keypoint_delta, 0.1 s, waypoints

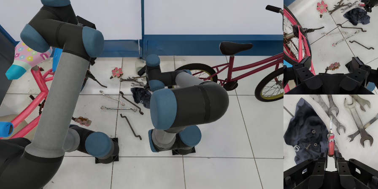R 47 978 556, 0 100 -1, 69 0 73, 14. L -267 584 485, 0 100 1, 83 1 -56, 85. Camera 1054, -2 89 46, 100 2 0

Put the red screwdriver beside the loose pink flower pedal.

R498499502510500509491500490 L500500500
